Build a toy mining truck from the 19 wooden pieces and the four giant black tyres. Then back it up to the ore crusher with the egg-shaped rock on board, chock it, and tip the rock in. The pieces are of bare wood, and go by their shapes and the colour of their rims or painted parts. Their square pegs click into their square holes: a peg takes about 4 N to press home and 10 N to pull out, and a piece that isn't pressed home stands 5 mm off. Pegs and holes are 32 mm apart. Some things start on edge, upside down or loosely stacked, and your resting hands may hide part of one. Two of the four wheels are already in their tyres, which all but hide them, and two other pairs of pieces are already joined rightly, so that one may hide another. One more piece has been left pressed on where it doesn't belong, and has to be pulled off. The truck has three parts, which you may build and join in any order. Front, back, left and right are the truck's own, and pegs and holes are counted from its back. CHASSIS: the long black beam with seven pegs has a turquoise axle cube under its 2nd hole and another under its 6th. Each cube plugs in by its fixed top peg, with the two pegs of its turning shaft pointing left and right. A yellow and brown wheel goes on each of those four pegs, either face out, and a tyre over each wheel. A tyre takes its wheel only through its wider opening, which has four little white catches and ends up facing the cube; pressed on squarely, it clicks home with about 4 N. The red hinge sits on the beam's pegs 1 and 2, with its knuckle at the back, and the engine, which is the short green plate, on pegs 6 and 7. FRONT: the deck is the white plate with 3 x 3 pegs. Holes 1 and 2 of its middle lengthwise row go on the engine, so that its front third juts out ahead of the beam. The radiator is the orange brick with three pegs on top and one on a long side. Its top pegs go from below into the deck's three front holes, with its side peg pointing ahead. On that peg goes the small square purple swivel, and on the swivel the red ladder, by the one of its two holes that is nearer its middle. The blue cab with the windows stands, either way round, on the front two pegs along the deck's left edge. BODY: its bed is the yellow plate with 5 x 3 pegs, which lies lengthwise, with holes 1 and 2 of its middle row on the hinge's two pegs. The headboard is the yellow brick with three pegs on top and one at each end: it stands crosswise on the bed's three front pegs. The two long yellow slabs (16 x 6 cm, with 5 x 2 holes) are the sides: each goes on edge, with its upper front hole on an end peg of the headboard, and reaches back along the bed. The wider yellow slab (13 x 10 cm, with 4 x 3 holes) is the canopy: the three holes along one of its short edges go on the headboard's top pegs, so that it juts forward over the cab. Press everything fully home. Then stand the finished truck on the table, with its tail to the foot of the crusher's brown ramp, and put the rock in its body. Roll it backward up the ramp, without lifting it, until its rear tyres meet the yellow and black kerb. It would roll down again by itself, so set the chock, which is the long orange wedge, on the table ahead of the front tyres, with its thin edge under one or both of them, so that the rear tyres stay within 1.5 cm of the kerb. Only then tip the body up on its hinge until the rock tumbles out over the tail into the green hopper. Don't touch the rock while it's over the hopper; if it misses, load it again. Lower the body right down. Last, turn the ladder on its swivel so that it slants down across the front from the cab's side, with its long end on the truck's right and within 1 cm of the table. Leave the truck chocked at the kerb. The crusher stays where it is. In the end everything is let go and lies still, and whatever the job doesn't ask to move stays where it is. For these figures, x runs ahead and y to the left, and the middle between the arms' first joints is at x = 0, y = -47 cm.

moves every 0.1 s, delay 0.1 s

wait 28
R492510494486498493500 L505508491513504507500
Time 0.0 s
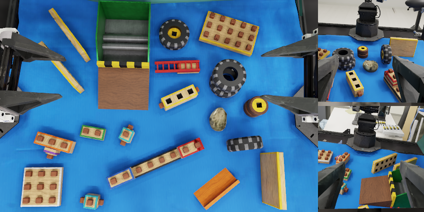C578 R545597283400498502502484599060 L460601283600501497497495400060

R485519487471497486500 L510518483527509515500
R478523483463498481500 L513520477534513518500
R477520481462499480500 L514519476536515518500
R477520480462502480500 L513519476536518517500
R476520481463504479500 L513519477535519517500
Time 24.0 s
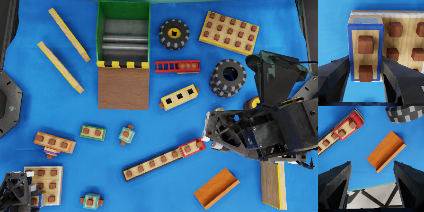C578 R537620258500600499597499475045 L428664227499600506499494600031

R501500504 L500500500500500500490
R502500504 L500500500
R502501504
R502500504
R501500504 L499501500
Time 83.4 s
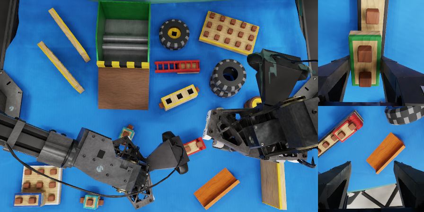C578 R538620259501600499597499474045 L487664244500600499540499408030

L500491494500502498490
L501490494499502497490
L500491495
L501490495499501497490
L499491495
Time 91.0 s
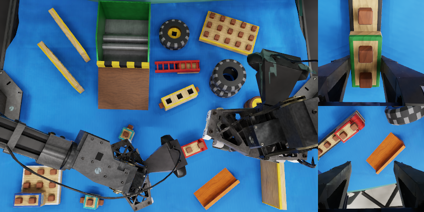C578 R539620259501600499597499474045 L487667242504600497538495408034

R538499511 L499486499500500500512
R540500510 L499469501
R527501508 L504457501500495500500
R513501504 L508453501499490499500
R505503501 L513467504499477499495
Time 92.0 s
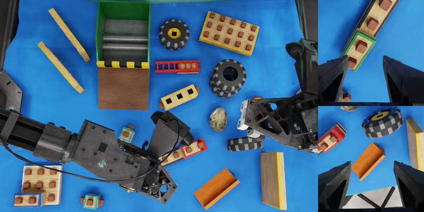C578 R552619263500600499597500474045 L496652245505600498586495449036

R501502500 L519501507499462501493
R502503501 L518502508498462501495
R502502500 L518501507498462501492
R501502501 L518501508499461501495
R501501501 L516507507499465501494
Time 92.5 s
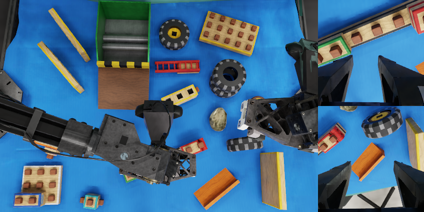C578 R552619263500600499597500474045 L504652248505600499599495511025

L514512506499469501500
R501502500 L509523503499482501500
L504530502500493501500
L501522501
L497514502
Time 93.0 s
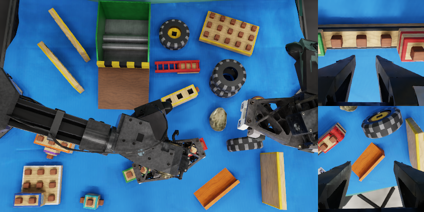C578 R552619263500600499597500474045 L509659249506600499593495537021

R501502500 L496507501
L495506501
L495506500
L496505502
L495506501
L495506501
L496505501
L495505502
L496505501
L494506501
L496504501
L496505502
L496505501
L496504501
L496504500
L495505501
L496504502
L496505502
L495505500
L496503501
L496505501
L496504501
L496504501
L496504501
L495504501
L496504501
L496503502
L496503502
L495504502
L495503502
L497502501
L496503501
L496502501
L496503501
L496502500
L496503501
L496503502
L496503501
L496503502
L496503502
L496503502
L496503501
L496503501
L494508502501499503500
L494513504502499505500
L493514502502499505500
L494513503501499504500
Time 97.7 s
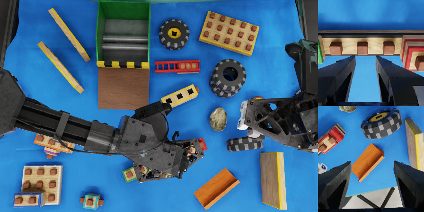C578 R552619263501600499597499474045 L508663250502600501593498538021

L495512501501500503500
L495509502
L495511502501500503500
L495511502501500503500
L495512502501500504500
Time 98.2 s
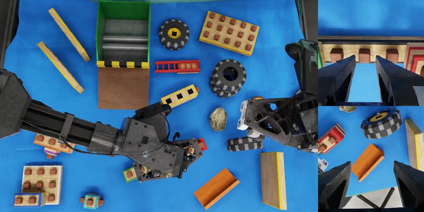C578 R552619263501600499597499474045 L507666250500600501593499538021

L494510502501500503500
L496506500
L499501501
L500500499
L500500499500500502478
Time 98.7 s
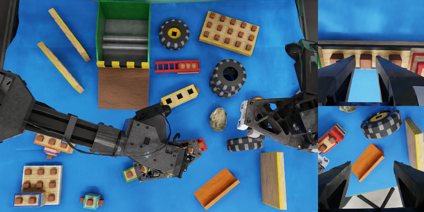C578 R552619263501600499597499474045 L507667250499600502593500538021

L500500499500500501478
L500500499500500500488
L499501499500500500488
L499500500500500500488
L498501499
L498501500
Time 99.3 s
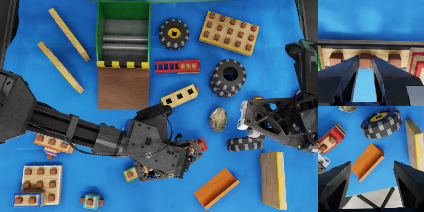C578 R552619263501600499597499474045 L507667250498600502593501538013

L498501500
L498501499
L498501500
hold
hold
hold
L498502500
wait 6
L498501501
hold
hold
hold
hold
hold
L496483502500502500490
L494466505500504500490
L489460510500519499490
L489459513500533497490
L488462517500538496490
L486466518500540496490
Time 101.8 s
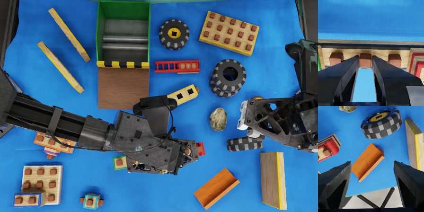C578 R552619263501600499597499474045 L501655254498600502600502498013

L487471516500538495490
L488477516500537496490
L493494511500522496490
L498509506500509497490
L502509502500503497490
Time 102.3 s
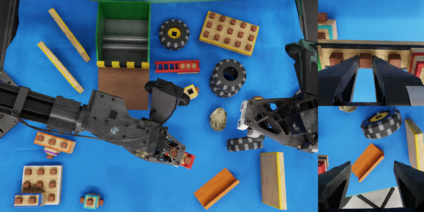C578 R552619263501600499597499474045 L496653259502600501592499461013

L503501500
L503498501
L503497501
L502498500
L503496500
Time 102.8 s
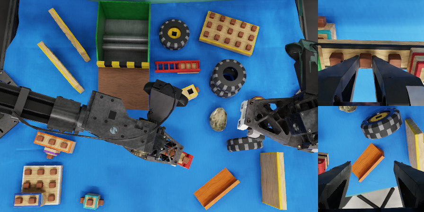C578 R552619263501600499597499474045 L496654259502600501592498461013

L503496500
L503496500
L502496500
L502496500
L502497500
L502496500
L502496500
L502496501
L502497500
L503496501
L502497500
L502496500
L503496501
L502497500
L503496500
L502496500
L501498500500499499490
L501500500
L502500501
hold
L501499501
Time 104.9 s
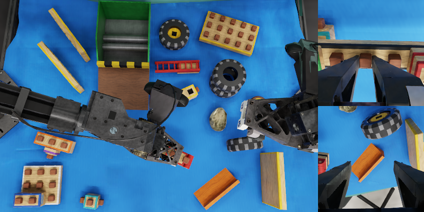C578 R552619263501600499597499474045 L496655259503600502592498460013

hold
L501498500
L501498501
L501498501
L501498501
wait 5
L499501501500500501490
L498503500
L497507501501499503490
L497510501501500503490
L497514501501500504490
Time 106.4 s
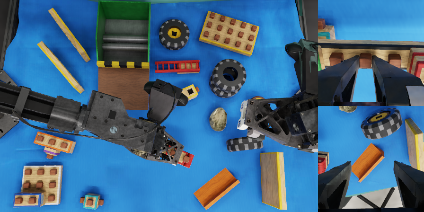C578 R552619263501600499597499474045 L496655260503600502592498461013

L496517500501500504490
L497515500501500504490
L497512500500500503490
L497511501501500503490
L498511500
L499519499499501500490
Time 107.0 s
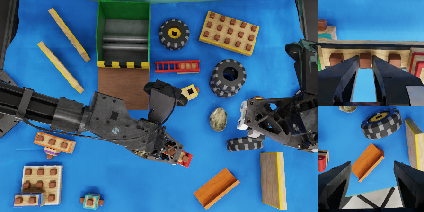C578 R552619263501600499597499474045 L496656260501600502592500461013

L500528499499501497490
L499524500
L497518500
L496513500
L497511499
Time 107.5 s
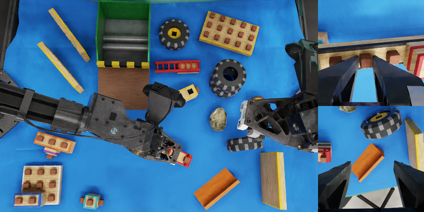C578 R552619263501600499597499474045 L496660259506600501592495461014

L497502500501501504490
L498494500502501506490
L500495499501500505490
L502500498501501503490
L502504499
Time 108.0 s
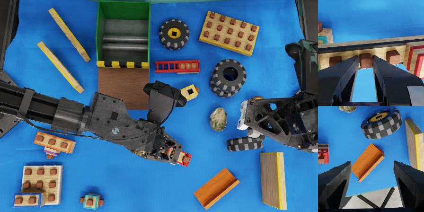C578 R552619263501600499597499474045 L496658260502600502592499461014

L502504499
L502505498
L502504499
L502505498
L502505497
L502505498
L502506498
L502506498
L501505498
